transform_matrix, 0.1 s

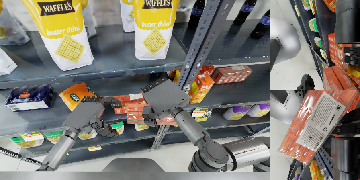R 342 -98 197, -1 -18 -98, -94 33 -6, 38, tips -103 -18 160, -129 -96 138, -96 -105 139, -51 -80 44, -35 -101 42. L 302 99 162, -9 -47 -88, 92 31 -26, 115, tips -107 27 156, -166 151 142, -144 173 143, -47 83 41, -29 104 41. Base. Head 0 50. Camera 37 -3 706, 65 -1 -76, 0 -100 1
right matrix: -0.333 -0.943 -0.006 0.342 -0.927 0.329 -0.182 -0.098 0.174 -0.055 -0.983 0.197; gripper: 0.038; thumb: -0.103 -0.018 0.160; index: -0.129 -0.096 0.138; middle: -0.096 -0.105 0.139; ring: -0.051 -0.080 0.044; little: -0.035 -0.101 0.042
left matrix: -0.392 0.915 -0.090 0.302 0.828 0.309 -0.468 0.099 -0.400 -0.258 -0.879 0.162; gripper: 0.115; thumb: -0.107 0.027 0.156; index: -0.166 0.151 0.142; middle: -0.144 0.173 0.143; ring: -0.047 0.083 0.041; little: -0.029 0.104 0.041
base: 0.000 0.000 0.000
head: -0.002 0.873

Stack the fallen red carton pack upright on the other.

right matrix: -0.333 -0.943 -0.005 0.342 -0.926 0.328 -0.185 -0.098 0.176 -0.057 -0.983 0.197; gripper: 0.020; index: -0.129 -0.097 0.138; middle: -0.097 -0.106 0.139; ring: -0.051 -0.080 0.043; little: -0.035 -0.101 0.041
left matrix: -0.387 0.922 0.009 0.309 0.795 0.339 -0.503 0.083 -0.467 -0.188 -0.864 0.169; gripper: 0.113; thumb: -0.107 0.026 0.156; middle: -0.144 0.173 0.144; ring: -0.047 0.083 0.040; little: -0.029 0.104 0.040
head: -0.005 0.873
